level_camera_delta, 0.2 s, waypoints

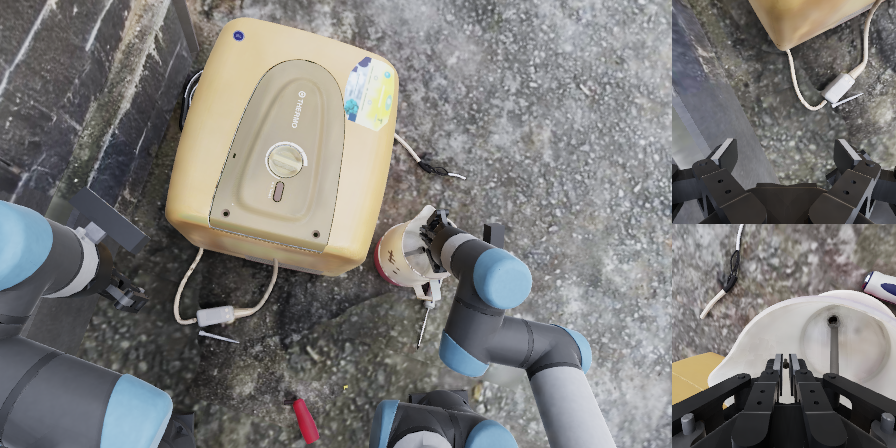R 325 782 158, -1 91 41, 10 41 -91, 6. L -224 642 52, -1 100 0, 79 0 -62, 85. Camera 957, 16 96 21, 99 -17 0

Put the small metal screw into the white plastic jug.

R500548502500498500494 L500500500
